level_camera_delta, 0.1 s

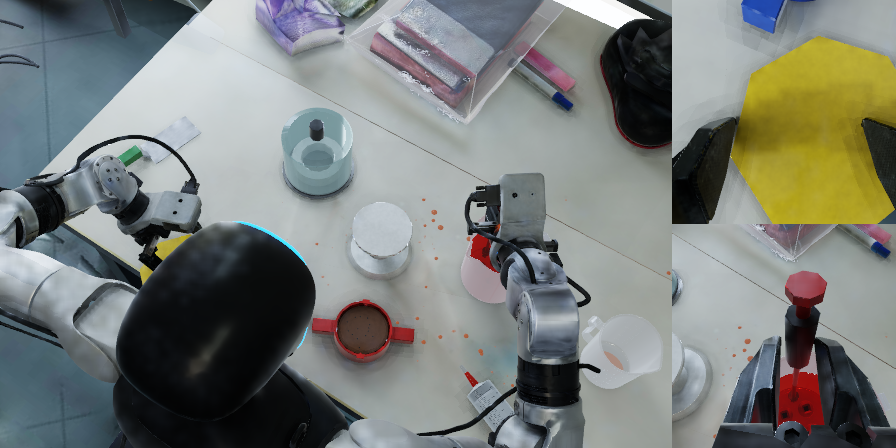R 210 781 417, 0 53 85, 100 -4 3, 17. L -212 912 411, 52 82 -24, -25 -12 -96, 69. Camera 927, 0 89 45, 100 0 0

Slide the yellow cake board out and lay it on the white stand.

R499502500500500500527 L500499495500501498501
